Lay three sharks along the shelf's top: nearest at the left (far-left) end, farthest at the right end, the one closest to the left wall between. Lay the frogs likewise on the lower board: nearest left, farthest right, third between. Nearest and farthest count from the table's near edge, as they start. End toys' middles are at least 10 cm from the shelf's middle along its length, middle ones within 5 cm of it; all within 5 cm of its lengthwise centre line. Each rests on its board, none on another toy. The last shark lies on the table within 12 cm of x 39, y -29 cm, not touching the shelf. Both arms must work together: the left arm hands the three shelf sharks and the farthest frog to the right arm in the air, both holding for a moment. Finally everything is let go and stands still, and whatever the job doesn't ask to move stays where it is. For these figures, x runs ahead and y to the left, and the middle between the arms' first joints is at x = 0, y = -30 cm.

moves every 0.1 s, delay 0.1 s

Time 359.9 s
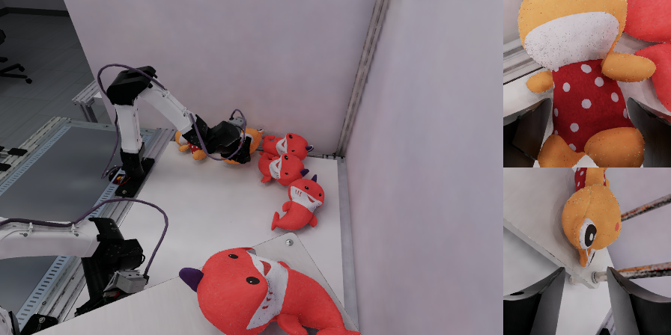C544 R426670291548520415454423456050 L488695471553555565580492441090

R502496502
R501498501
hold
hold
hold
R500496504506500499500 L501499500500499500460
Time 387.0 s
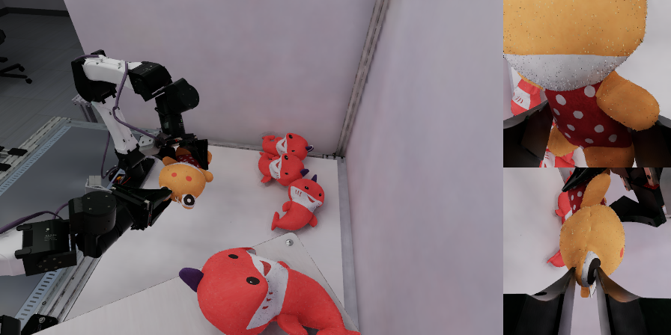C544 R447634367528522593528405514023 L456645393519576438408536516079

R501499503 L498499496499502501514
R501499503 L497499496499502501512
R501499503 L497499496499502501512
L499499498
hold
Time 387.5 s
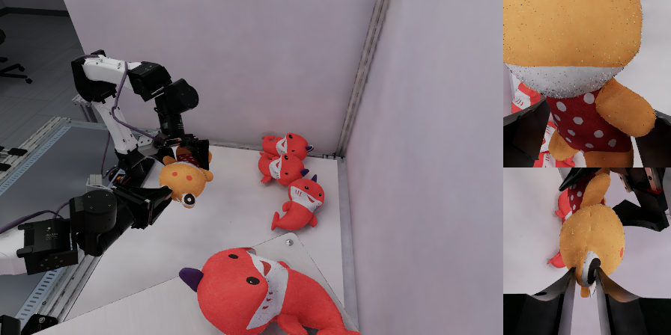C544 R447634367528522593528405513023 L456644392518575437408536517090

hold
L498492505
L496485511
R502501498500503505490 L491470523
R505503496499507511490 L487457534
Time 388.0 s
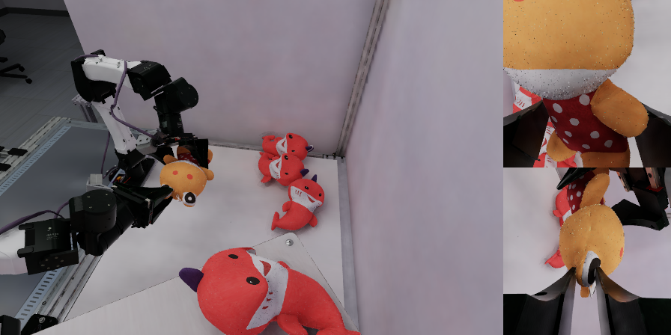C544 R447633368529520594527405512023 L455643393518575436409537518090

R510507491498516521490 L492449551501493502500
R514508487496524529490 L496449562502487504500
R516510481496532535490 L515469570503476509500
R516515474495539540490 L533492570503467514500
R513521467495544541490 L548516567501462517500
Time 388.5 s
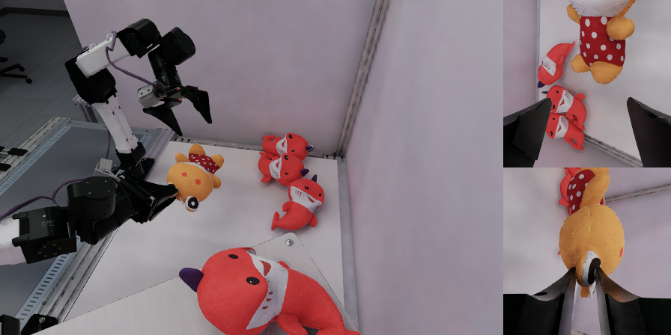C544 R452631366542527587548412504023 L460620413534571439410543500090

R511524461495547541490 L557525566498459516500
R507525456495551537490 L562525567496457512500
R505523451495553534490 L568520567495456507500
R502520448494556529490 L572520567494457503500
R500517445493558525490 L574523567493458500500
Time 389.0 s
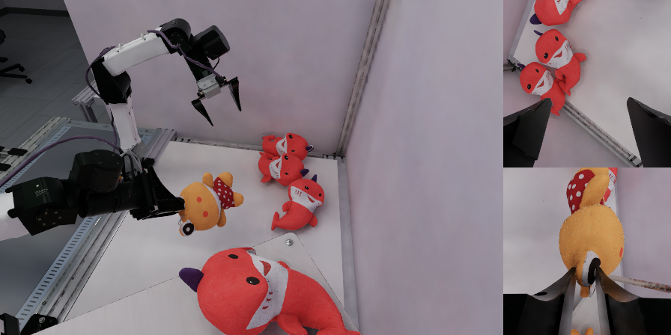C544 R457635357565550557573438472023 L482629437547576455414527457090

R499513442492559518490 L573527568492459498500
R497512441491560513490 L573529568491461497500
R499509439489561506490 L572537565490463496500
R501505439487561500490 L572544564490466495500
R508503441486559492490 L569551557491470494500
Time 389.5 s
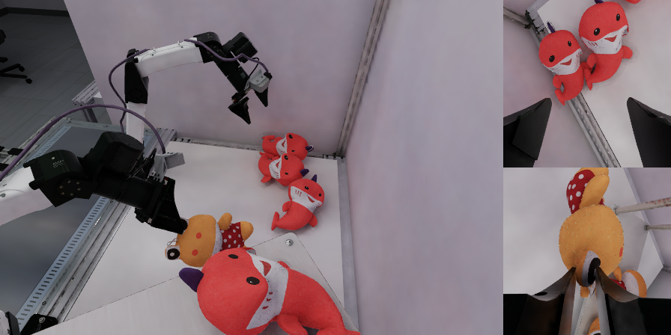C544 R461638344576564508551447432023 L507642459563572470440520422090

R512501443485558487490 L565557552492474494500
R523503447485555479490 L555559539494480495500
R533504452486553473490 L547558530496485496500
R545515451486549468490 L534546521498489497500
R553523448487546464490 L526535516500492497500
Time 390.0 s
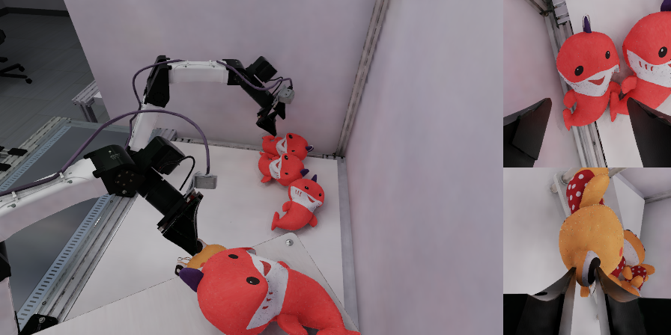C544 R472645334574550455495437422023 L526664472570567478459514410090

R550529442488537469490 L516521514501493497500
R544530443489528474490 L510513512501494498500
R530523451491518482490 L506509511501494500500
R519520459492511490490 L504508511501494501500
R511517471492507495490 L502509510501494502500
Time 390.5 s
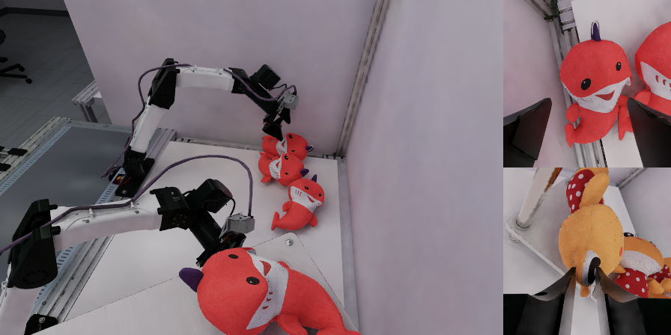C544 R491661318565526428452441435023 L531669473574564479461515409090

R505516477492506499490 L502510510501494502500
R500516481492505501490 L502510510501494502500
R497517481492506503490 L502510509501495502500
R493513480491506505490 L502510509501495502500
R493508481492506505490 L501510509500495502500
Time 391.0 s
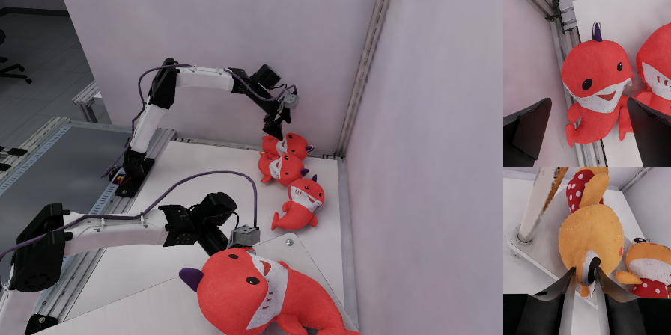C544 R495666316566522428447445435023 L531669473574564480461516409090

R491507481492506506490 L501510509500495502500
R490507481492505507490 L501510509500495502500
R489508481492505507490 L501510509500495502500
R489507482492505507490 L501511509500495502500
R489507482492506507490 L501511508500495502500
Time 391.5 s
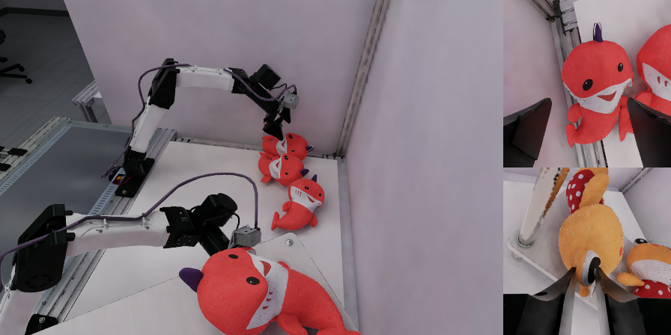C544 R496667316566521428446446435023 L531669473574564480462516409090

R489506482492506508490 L500510507501496502500
R489506482492506508490 L499508506501497502500
R489506482492506507490 L499506506501497502500
R489505482492505507490 L499506505
R489505482492506507490 L499506505
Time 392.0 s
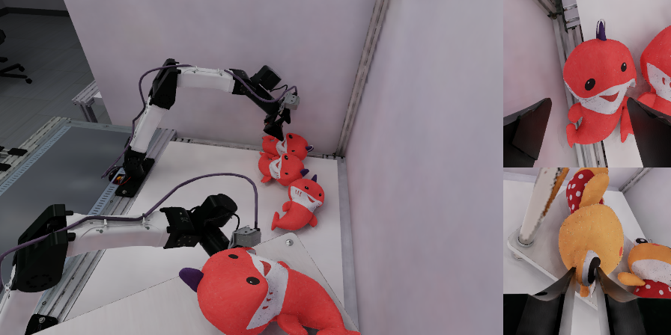C544 R496667316566521428446446435023 L532670474574565482464516408090

R489505482492505507490 L499506504
R489505482492506507490 L499506504
R489506482492506507490 L499506504
R489506482492506507490 L500505504
R489505482492506507490 L499505504
R489506482492505507490 L499505504
R489506482492505507490 L500504503
R489506482492505507490 L499503503
